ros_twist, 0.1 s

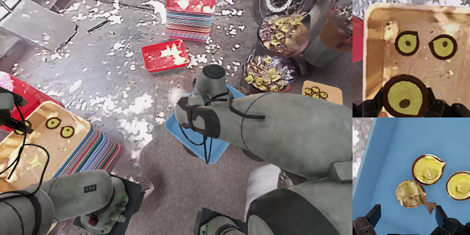R 450 -14 564, 0 2 -100, 0 -100 -2, 88. L 137 675 637, -3 8 -100, -9 -99 -8, 66. Camera 118 -19 1309, 37 12 -92, 31 -95 0

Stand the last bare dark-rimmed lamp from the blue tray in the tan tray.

right_twist: {linear: {x: 0.000, y: 0.000, z: 0.000}, angular: {x: 0.00, y: 0.00, z: 0.00}}
right_gripper: {position: 0.088}
left_twist: {linear: {x: -0.022, y: 0.026, z: -0.002}, angular: {x: 0.00, y: 0.00, z: 0.00}}
left_gripper: {position: 0.026}
